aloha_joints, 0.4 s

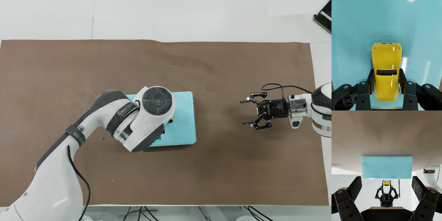R joints -19 20 5 -112 55 99 45, 559 -322 106, -6 86 -50, -100 -7 0, 88. L joints -18 22 -25 -95 10 116 -137, 535 21 124, 0 0 -100, 100 7 0, 44. Camera 454 4 867, 15 -1 -99, 1 -100 1
[-0.321, 0.386, -0.433, -1.664, 0.177, 2.030, -2.386, 0.50, -0.332, 0.357, 0.079, -1.957, 0.963, 1.734, 0.789, 1.00]

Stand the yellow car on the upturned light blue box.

[-0.319, 0.380, -0.432, -1.674, 0.175, 2.035, -2.383, 0.05, -0.332, 0.357, 0.079, -1.957, 0.963, 1.734, 0.789, 1.00]
